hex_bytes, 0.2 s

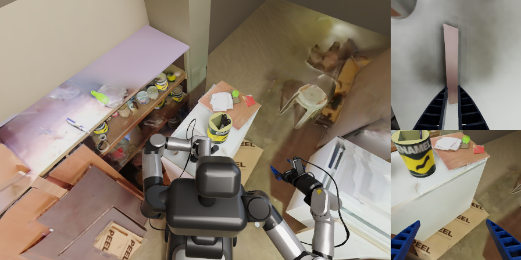R 469 1025 343, -28 60 75, 94 0 35, 102. L 3 1237 468, -18 97 18, 71 0 71, 15. Camera 1245, 0 88 48, 100 0 0

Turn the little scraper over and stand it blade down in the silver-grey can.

8008008008008008000008B582F6C37DD6D7756FFF
